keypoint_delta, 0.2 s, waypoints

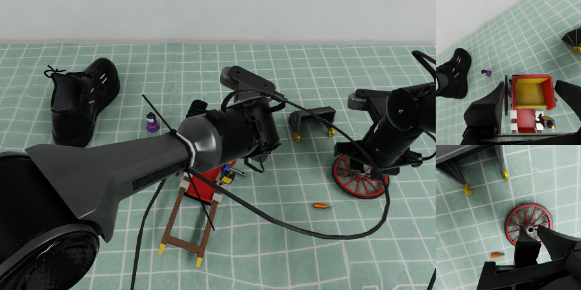R 286 548 384, 2 98 17, 99 1 -17, 32. L 15 465 411, -12 76 63, 92 33 -22, 96. Camera 577, 0 77 63, 100 -1 0

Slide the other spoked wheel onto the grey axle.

R500500500504500499495499500 L500500500504501499496498501
